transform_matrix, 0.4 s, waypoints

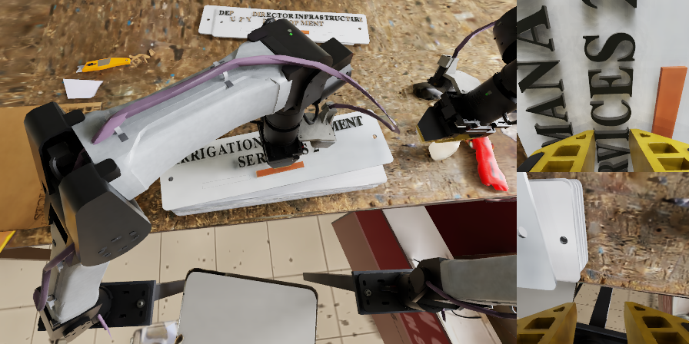R 271 -340 153, -3 19 -98, 9 -98 -19, 32. L 270 -52 106, 2 -3 -100, -99 -17 -1, 22. Camera 54 4 554, 36 -3 -93, -4 -100 2
right matrix: 0.995 0.094 -0.032 0.271 0.099 -0.977 0.187 -0.340 -0.013 -0.190 -0.982 0.153; gripper: 0.032
left matrix: 0.167 -0.986 0.018 0.270 -0.986 -0.167 -0.026 -0.052 0.029 -0.014 -0.999 0.106; gripper: 0.022

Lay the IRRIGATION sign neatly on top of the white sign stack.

right matrix: 0.995 0.095 -0.030 0.271 0.099 -0.977 0.187 -0.340 -0.012 -0.189 -0.982 0.153
left matrix: 0.112 -0.994 -0.008 0.261 -0.994 -0.112 0.004 -0.060 -0.005 0.008 -1.000 0.090; gripper: 0.008
